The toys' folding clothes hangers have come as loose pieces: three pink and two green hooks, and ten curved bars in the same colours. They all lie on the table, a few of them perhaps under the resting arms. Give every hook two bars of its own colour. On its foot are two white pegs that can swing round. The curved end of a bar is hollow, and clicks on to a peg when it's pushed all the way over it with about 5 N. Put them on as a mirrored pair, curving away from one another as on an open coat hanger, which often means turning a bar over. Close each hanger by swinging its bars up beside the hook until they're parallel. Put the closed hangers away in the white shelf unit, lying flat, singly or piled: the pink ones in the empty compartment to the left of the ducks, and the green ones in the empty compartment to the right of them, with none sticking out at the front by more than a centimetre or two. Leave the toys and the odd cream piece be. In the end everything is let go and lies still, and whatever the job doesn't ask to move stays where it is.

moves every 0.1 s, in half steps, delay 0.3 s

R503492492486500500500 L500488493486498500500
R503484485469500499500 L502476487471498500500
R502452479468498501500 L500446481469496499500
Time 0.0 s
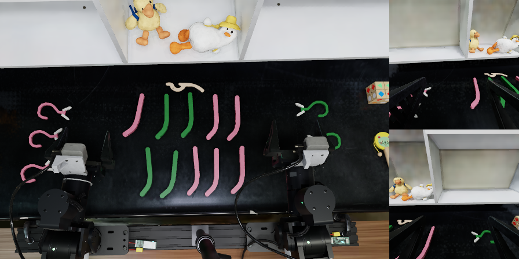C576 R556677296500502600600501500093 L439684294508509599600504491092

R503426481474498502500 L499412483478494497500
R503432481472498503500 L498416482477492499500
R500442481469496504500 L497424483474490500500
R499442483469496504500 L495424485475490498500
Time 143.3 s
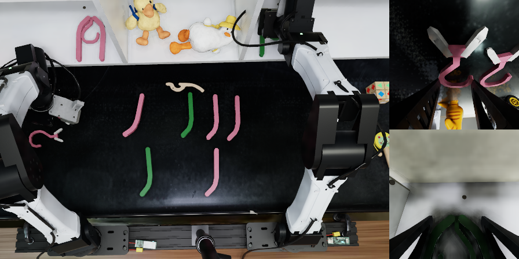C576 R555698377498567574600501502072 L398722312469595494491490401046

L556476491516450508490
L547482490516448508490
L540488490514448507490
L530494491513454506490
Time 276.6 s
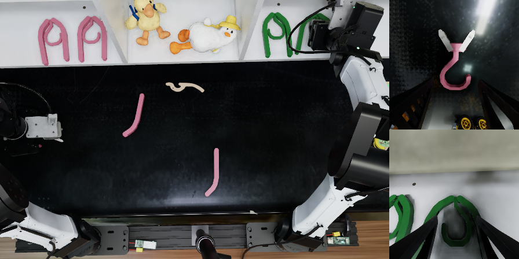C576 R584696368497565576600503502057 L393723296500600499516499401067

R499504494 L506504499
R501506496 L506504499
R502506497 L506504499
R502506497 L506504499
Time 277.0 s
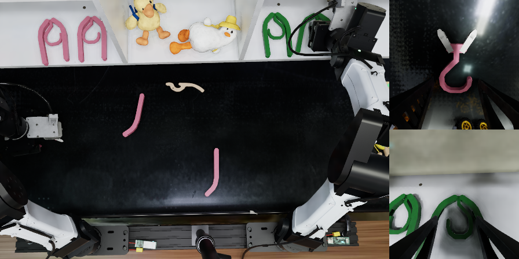C576 R583693366495564577600504503057 L393724296501600499516498401067

R503502499 L506504499
L504504498
L505504496
L502504497
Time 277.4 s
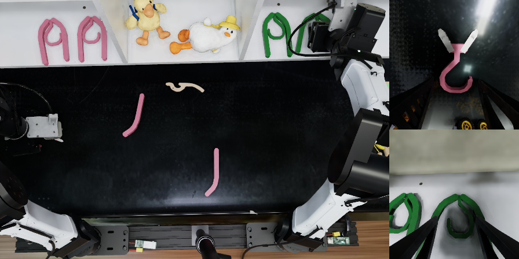C576 R583694366495565576600504503057 L393724297501600499516499401067

L502502497
L503502495
L502502497
L502502497
R500500507501500498536 L502502497
R500500512501500498536 L502502497
R500500522499500497517 L502502497
R501502532
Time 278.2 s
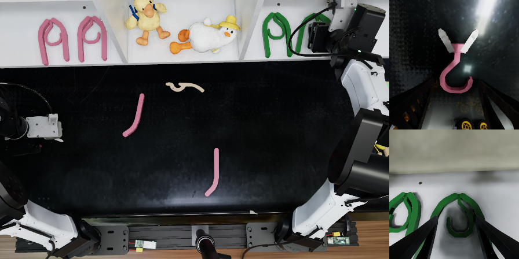C576 R583694366495565576600504503066 L393724297501600499516499401067

R501502546498502496500
R502514552496502495500
R499520549494502494500
R494520546496500495500
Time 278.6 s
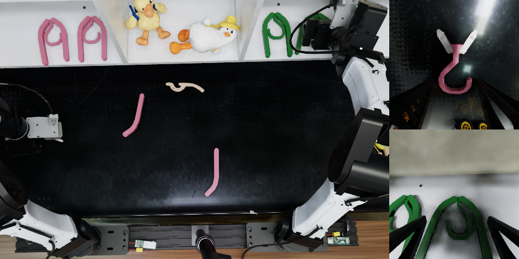C576 R583692367495565576600504503092 L393724296501600498516498401067

R491518539
R492518538498500496500
R491524528
R490530522
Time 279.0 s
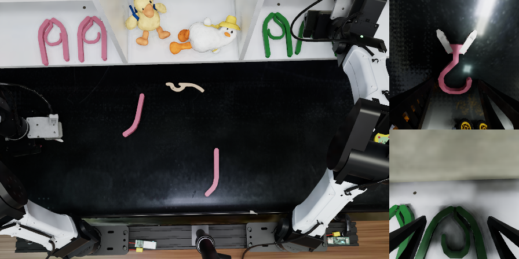C576 R585693373497566575600503502092 L393724296501600498516498401067

R491534518
R491534518
R490534519
R491536518
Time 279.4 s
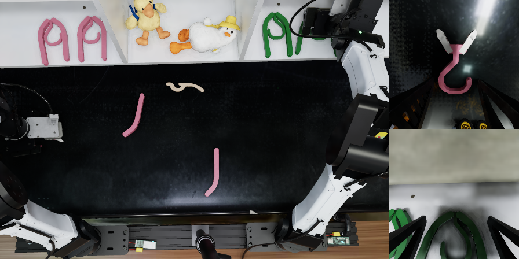C576 R585694375497566575600503502092 L393724296501600498516498401067

R490534515
R488530514
R490526512
R490526512
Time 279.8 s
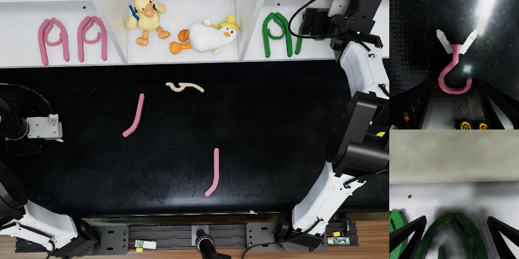C576 R585696376497566575600503502092 L393724296501600498516498401067

R490526512
R490526512
R489522509
R495508508
R501496506
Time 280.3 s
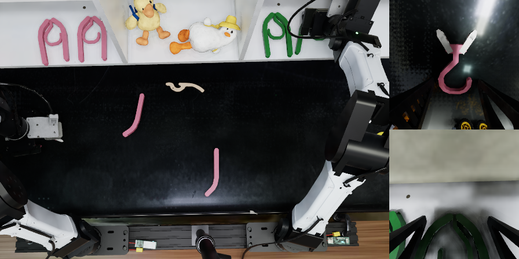C576 R584697377497566575600502502092 L393724296501600498516498401067

R504494505
R502494504
R501496503
hold
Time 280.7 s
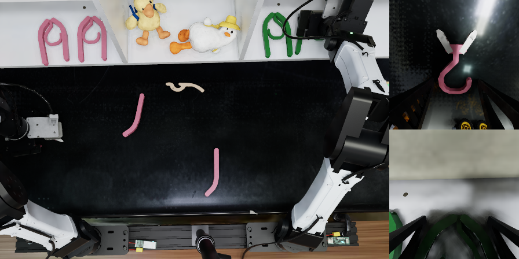C576 R583700377497567574600502502092 L393724296501600498516498401067

hold
hold
R500500500500500500480 L500500500500502500460
R500500500500500500480 L500500500500502500460
R500500500500500500490 L500500500500502500460
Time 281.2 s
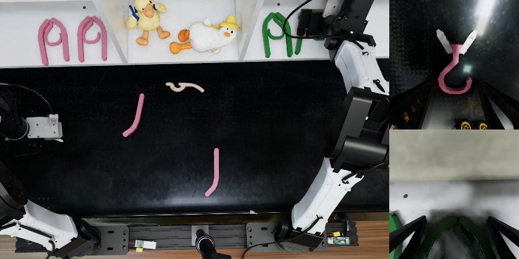C576 R583699378497567574600502502092 L393724296501600498516498401067

R499504497 L500500500500500500460
R499504497 L500500500500500500460
R499504497
R499504497
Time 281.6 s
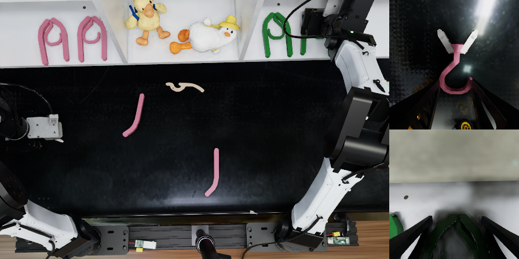C576 R583699378498566575600502502073 L393724296501600498516498401046

R499504497
R499504497 L500476500
R499504497 L500452500
R499504497 L504440505502484501490
R499504497 L500432519510468507490
R499504497 L506438528514454512490
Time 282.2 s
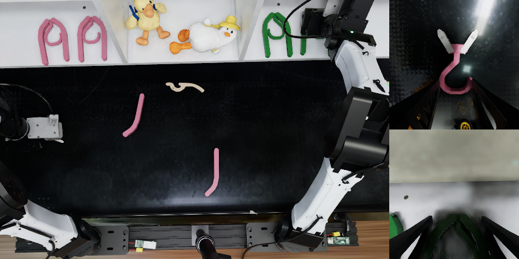C576 R583699378498566575600502502073 L394724295502600496516496401046

R499504497 L518448527512446510490
R499504497 L527466520511442509490
R499504497 L530480513509438508490
R499504497 L528496504507442507490
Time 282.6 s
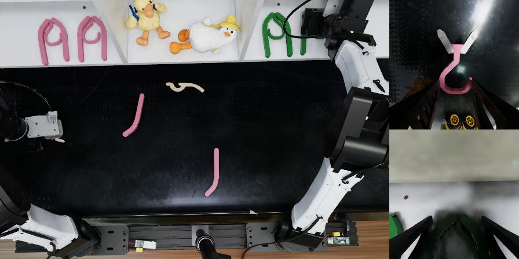C576 R583699378498566575600502502073 L396719294503600495528494404046

L522504503506446506490
R499504497 L511506505506462506490
R499504497 L501504506506474506490
R499504497 L496502507506486506490
